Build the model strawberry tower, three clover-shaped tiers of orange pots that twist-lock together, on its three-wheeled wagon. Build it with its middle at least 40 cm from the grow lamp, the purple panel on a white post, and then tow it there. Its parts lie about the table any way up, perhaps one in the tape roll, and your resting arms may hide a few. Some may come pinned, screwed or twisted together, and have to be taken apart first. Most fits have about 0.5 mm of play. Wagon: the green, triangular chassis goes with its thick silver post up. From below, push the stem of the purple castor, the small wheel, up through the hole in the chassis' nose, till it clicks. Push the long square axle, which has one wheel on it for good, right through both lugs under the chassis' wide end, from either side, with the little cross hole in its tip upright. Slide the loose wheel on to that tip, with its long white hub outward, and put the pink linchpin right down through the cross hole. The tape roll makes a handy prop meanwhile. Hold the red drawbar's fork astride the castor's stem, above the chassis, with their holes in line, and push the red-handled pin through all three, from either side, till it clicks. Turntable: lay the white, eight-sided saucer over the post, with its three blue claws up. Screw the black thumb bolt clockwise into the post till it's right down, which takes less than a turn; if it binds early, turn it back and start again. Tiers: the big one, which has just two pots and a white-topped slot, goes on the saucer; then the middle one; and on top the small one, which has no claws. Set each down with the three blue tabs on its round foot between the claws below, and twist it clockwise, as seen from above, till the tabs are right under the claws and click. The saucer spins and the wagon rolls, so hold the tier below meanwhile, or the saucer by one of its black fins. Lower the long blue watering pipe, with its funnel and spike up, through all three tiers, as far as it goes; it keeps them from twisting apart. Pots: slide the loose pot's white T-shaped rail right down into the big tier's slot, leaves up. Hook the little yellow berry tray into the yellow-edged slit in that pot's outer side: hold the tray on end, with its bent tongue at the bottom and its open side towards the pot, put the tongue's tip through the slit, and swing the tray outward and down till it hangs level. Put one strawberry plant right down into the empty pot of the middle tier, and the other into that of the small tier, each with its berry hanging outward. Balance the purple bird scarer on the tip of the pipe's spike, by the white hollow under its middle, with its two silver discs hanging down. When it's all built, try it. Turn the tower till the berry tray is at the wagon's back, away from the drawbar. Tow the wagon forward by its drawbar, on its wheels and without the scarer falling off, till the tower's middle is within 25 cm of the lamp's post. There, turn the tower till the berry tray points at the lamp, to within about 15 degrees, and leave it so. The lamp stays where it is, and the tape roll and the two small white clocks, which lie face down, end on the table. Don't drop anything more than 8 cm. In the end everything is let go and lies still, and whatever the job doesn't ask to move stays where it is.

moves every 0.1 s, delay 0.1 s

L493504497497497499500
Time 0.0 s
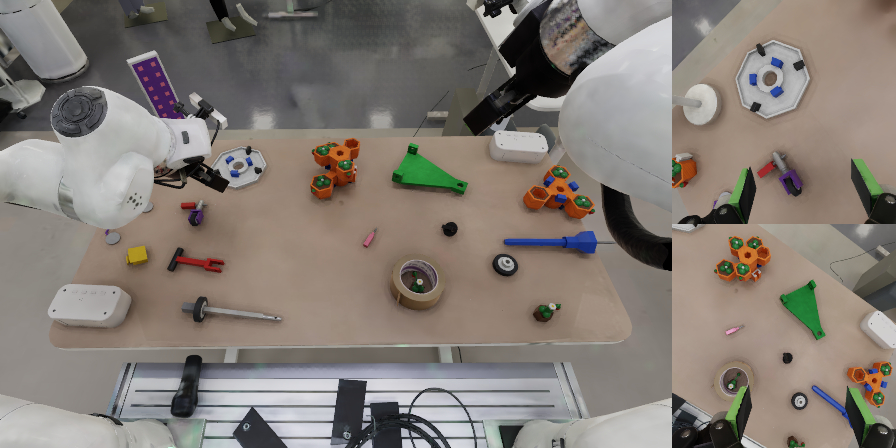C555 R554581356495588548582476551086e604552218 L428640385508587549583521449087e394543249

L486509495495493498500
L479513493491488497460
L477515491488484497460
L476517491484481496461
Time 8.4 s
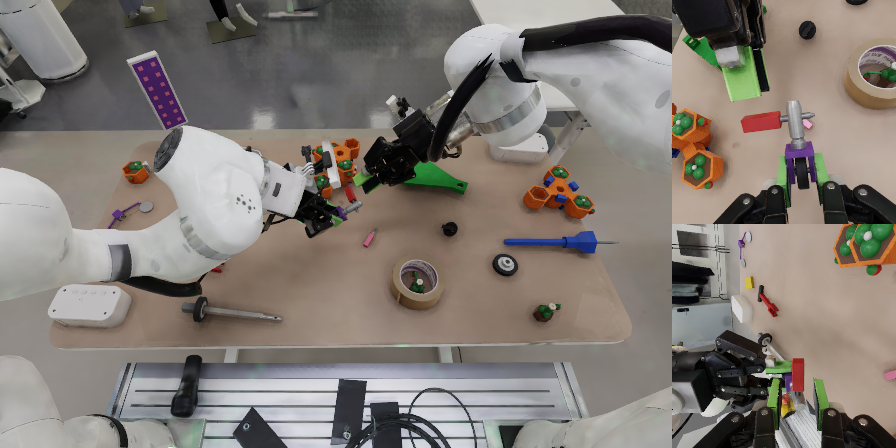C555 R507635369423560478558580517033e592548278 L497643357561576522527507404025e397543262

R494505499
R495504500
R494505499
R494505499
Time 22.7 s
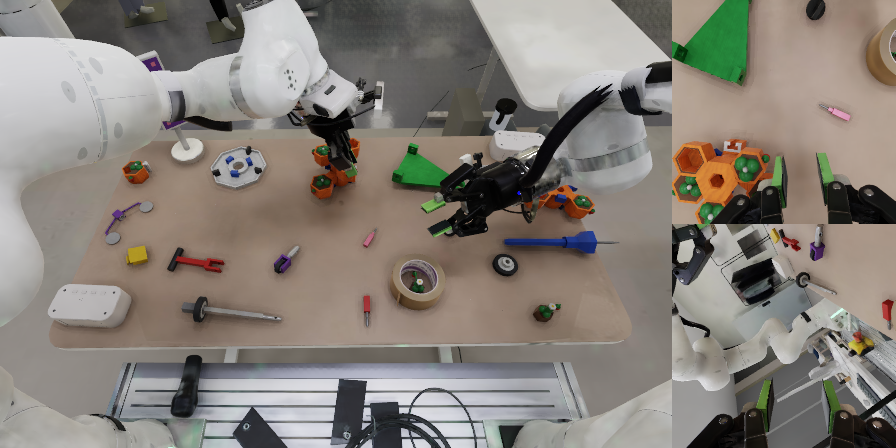C555 R538627343407519468531586460048e605545267 L509638388540591491491494401032e416557297

R504491504499500505500 L534508540501520494500
R500495502 L534513541501519495500
R499498500 L531523535501516496500
R499498500 L528529530501514496500
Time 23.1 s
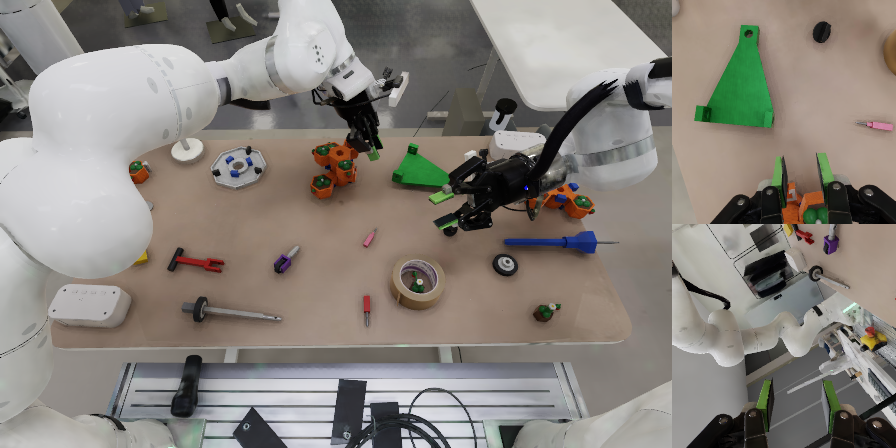C555 R540625344407515467528587459048e604546270 L523644402544588480465497407032e425577315

R499498500 L523530517501511497500
R499498500 L519529510501508498500
R499498500 L513523502501505500500
R499498499 L509518499
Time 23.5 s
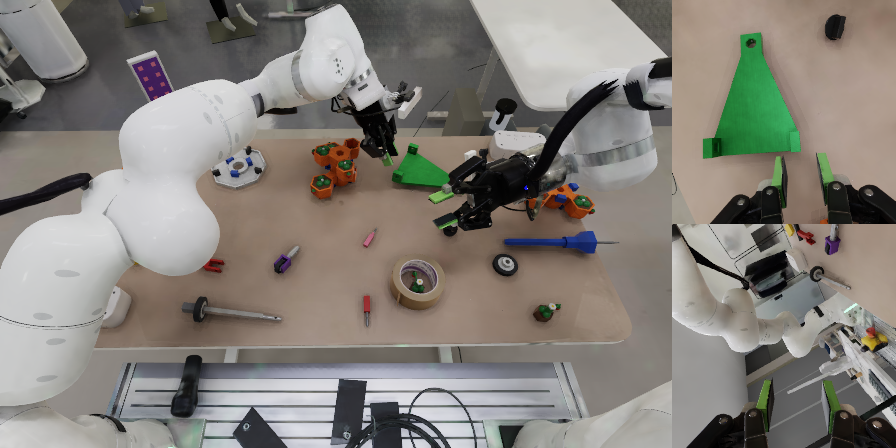C555 R539625345407515468528587459048e604546270 L533655405544586475453499412032e433595324

L502510500
L499504503
L497502503
L497502502
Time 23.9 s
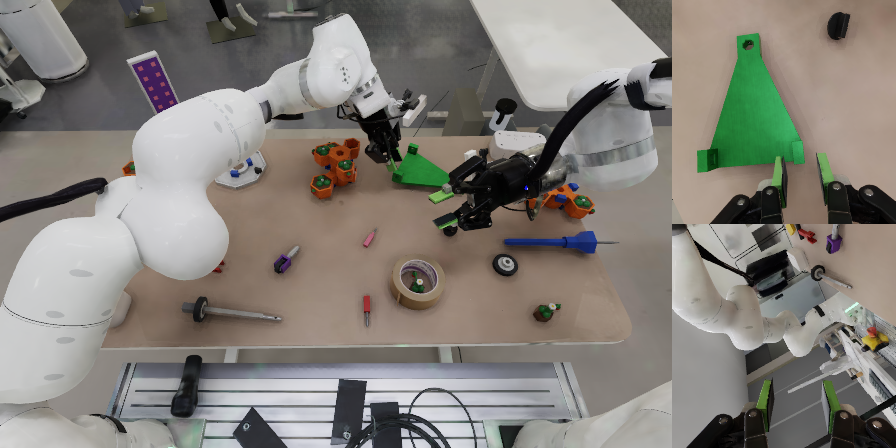C555 R539624344407514467528587459048e605546270 L534657405544586475452499412032e434598324

L498503502
L498502502
L499502502
hold
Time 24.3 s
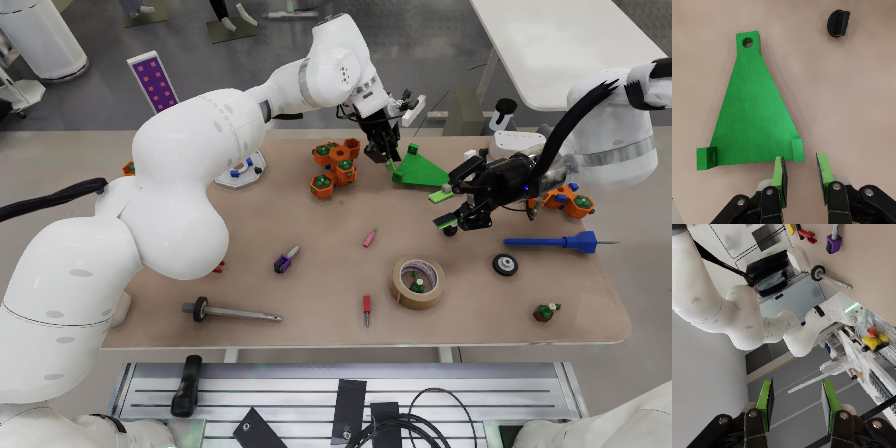C555 R539624344407514468528587459048e605546270 L533658405543587476452499412032e434599324

hold
hold
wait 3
L504507498
L506512497501500500500
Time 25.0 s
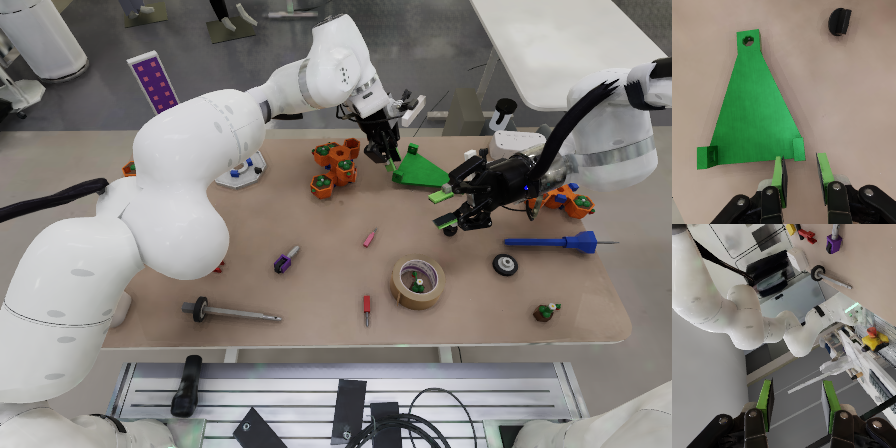C555 R539624344407514468528587459048e605545270 L533658405543587476452499412032e435599324

L508514497
L505509498
L502505498
L502506499
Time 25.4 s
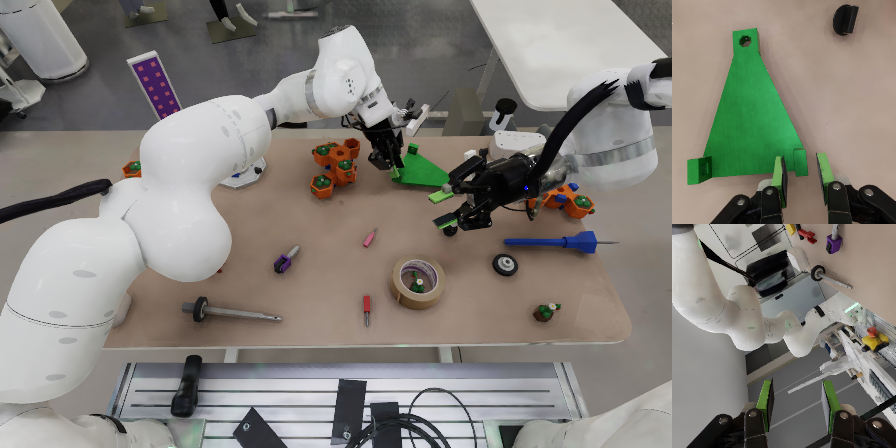C555 R539624344407514468528587459048e605545270 L536662404543587476453500412032e435599324

L504508498
L504507498
L503506499
L502505499
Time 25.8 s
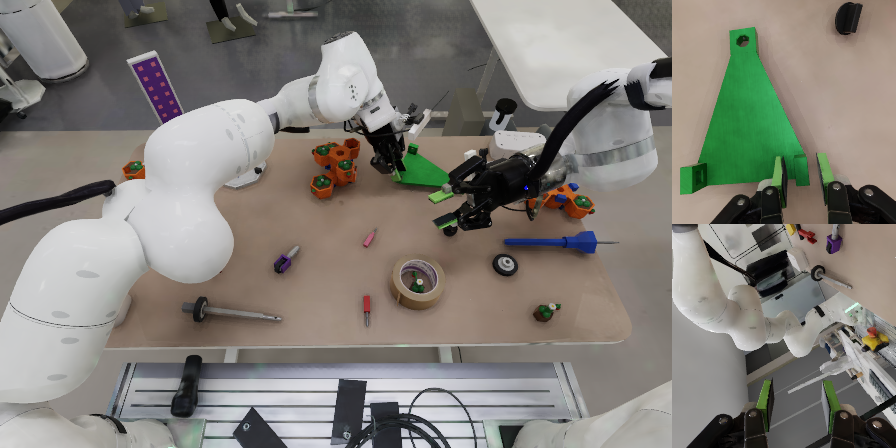C555 R539624344407514468528587459048e605545270 L537665403543587476453500412032e436600324

L501503500
hold
hold
hold
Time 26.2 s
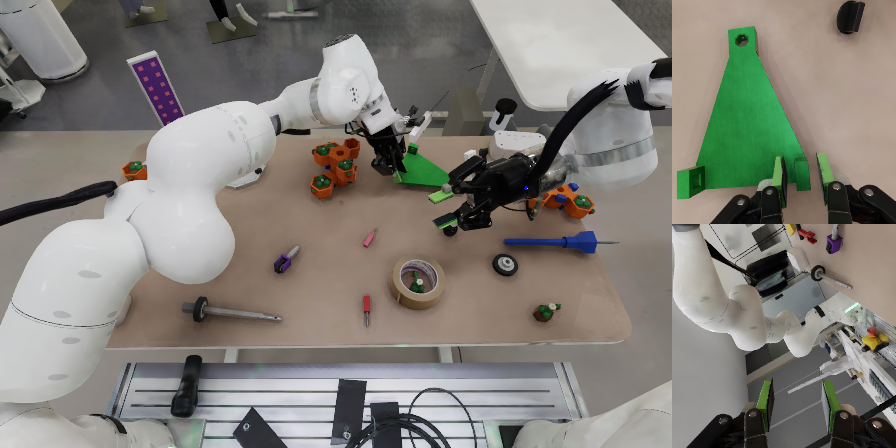C555 R539624344407514468528587459048e605545270 L538666403543587477453500412032e436601324

hold
L499500500500500500468
L499500500500500500468
L499500500500500500470
L500500499500500500480
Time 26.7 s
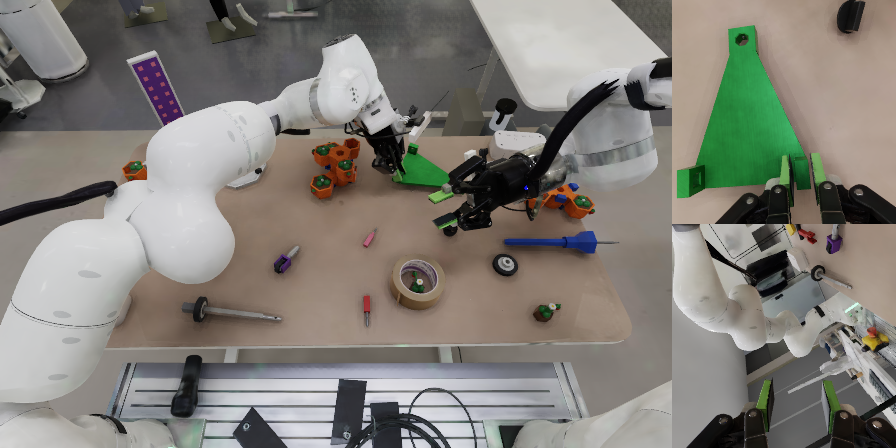C555 R539624344407514468528587459048e605545270 L537666403543587476453500412013e436600324

L500500499500500500487
L500500500500500500487
L500500500500500499487
hold
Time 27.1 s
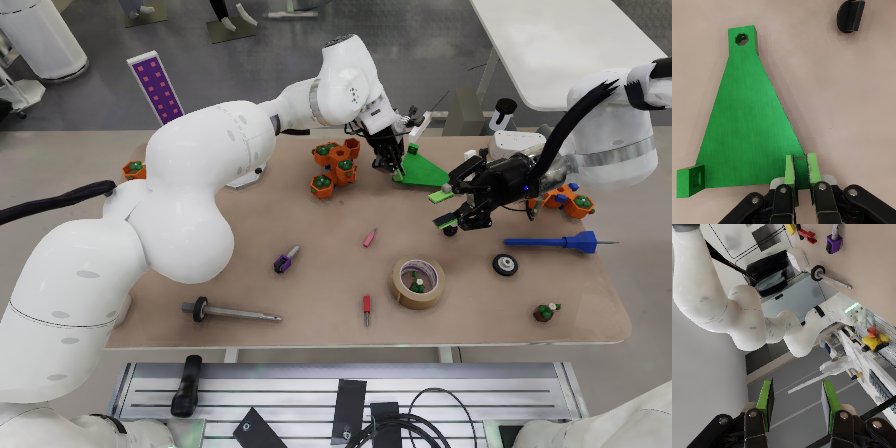C555 R539624344407514468528587459048e605545270 L537666403543587477453500412013e436600324

hold
hold
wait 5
L500492500
L500485500
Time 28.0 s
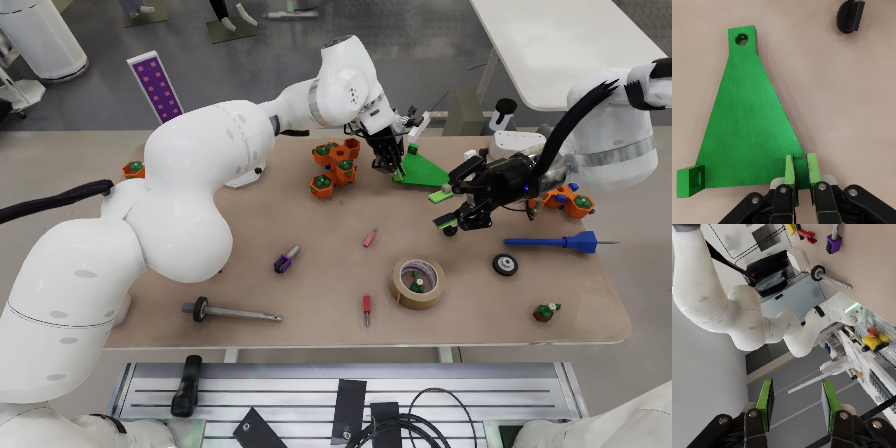C555 R539624344407514468528587459048e605545270 L537666403544587477453500412013e436599323

L500478500
L500478500
L501488500
L501496500
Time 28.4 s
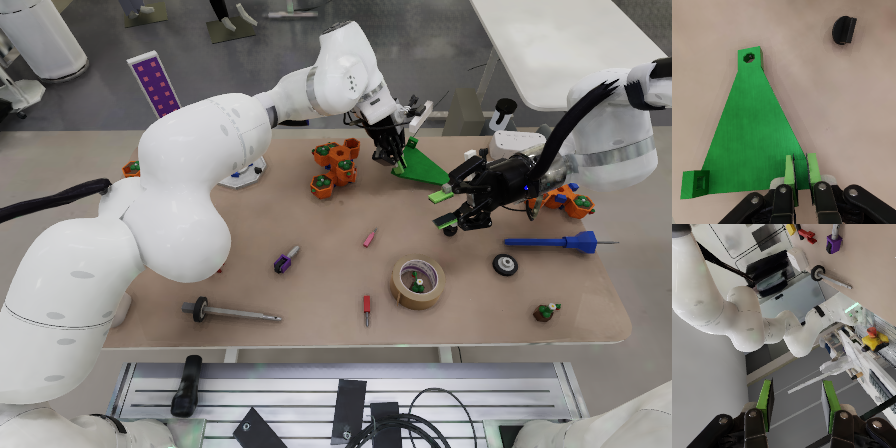C555 R539624344407514468528587459048e605545270 L537658403544587477453500412013e436598323

hold
hold
hold
hold
